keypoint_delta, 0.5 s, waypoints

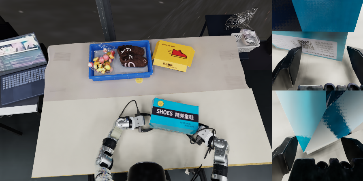R 275 1034 257, -58 56 59, 61 -19 77, 68. L 59 1039 299, 91 37 17, 11 18 -98, 68. Camera 1063, -1 91 42, 100 2 0

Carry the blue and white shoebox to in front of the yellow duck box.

R508499492493506488511500511 L493497500498506484498499513
